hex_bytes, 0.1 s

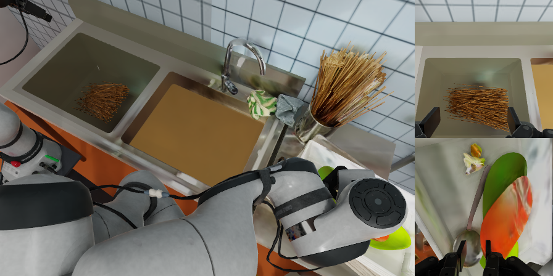R 360 678 102, 37 93 8, 72 -33 61, 30. L -533 557 715, 24 88 41, 88 -2 -48, 90. Camera 1208, 0 90 45, 100 0 0

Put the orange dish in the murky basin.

7DD7FE80B7FE80B7F3A9D800800800800800800000
